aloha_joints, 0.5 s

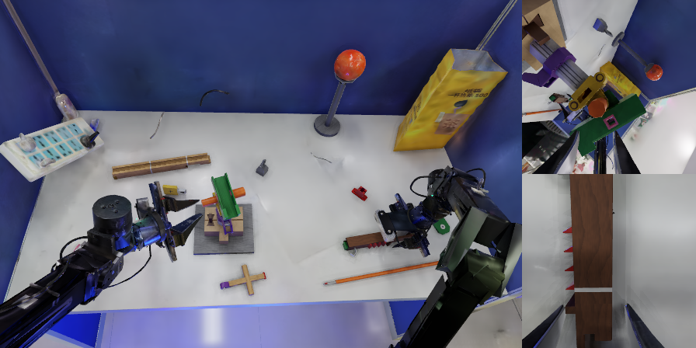R joints -25 120 87 -66 -14 -127, 338 -429 18, -5 27 -96, 99 16 -1, 51. L joints -23 78 39 19 30 -117, 343 71 179, 56 -76 -33, 67 17 73, 27. Camera -2 9 853, 54 -10 -84, -6 -99 8
[-0.395, 1.364, 0.677, 0.331, 0.518, -2.043, 0.31, -0.445, 2.093, 1.526, -1.146, -0.245, -2.221, 0.58]

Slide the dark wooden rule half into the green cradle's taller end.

[-0.395, 1.364, 0.677, 0.331, 0.518, -2.043, 0.32, -0.442, 2.091, 1.515, -1.122, -0.249, -2.208, 0.18]
